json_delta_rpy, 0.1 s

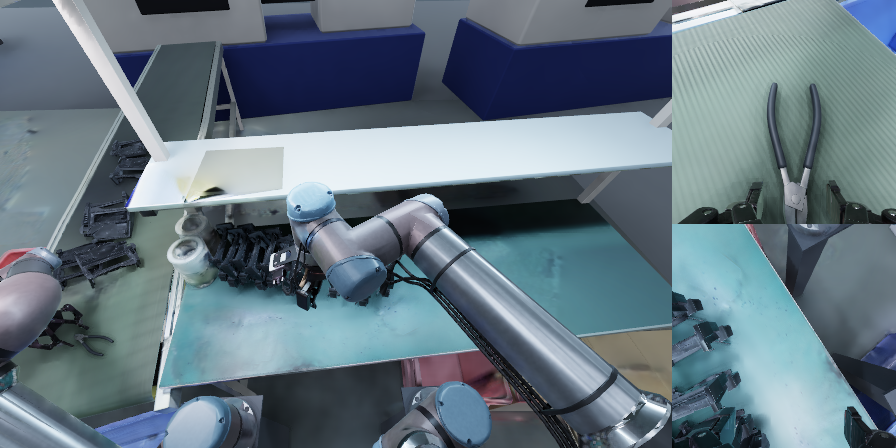R 253 17 315, 0 0 -100, -86 51 0, 87. L 285 850 -10, -16 -46 -87, -94 34 0, 54. Camera -49 -9 926, 64 -3 -77, -5 -100 0

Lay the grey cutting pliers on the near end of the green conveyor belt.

{"right": {"grip": 1.00}, "left": {"position": {"x": 0.0, "y": -0.4, "z": 9.9}, "rotation": {"roll": -0.1, "pitch": 0.2, "yaw": 0.0}, "grip": 0.70}}
